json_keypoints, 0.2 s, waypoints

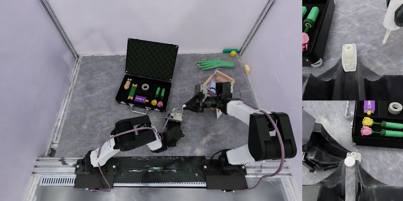R 278 -135 115, 13 96 -23, 99 -14 -3, 14. L 277 -87 20, 98 -19 -10, -20 -98 -2, 21. Camera -112 15 859, 49 3 -87, 1 -100 -3
{"right": {"points": [261.6, -250.4, 142.4, 260.5, -132.2, 115.3, 294.6, -137.2, 114.3]}, "left": {"points": [159.8, -64.2, 32.4, 272.9, -107.3, 19.8, 280.9, -67.3, 20.7]}}

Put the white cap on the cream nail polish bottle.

{"right": {"points": [265.5, -234.0, 140.6, 276.0, -117.7, 111.3, 295.7, -121.3, 111.1]}, "left": {"points": [159.7, -64.0, 32.4, 274.9, -96.9, 20.1, 278.8, -77.3, 20.6]}}
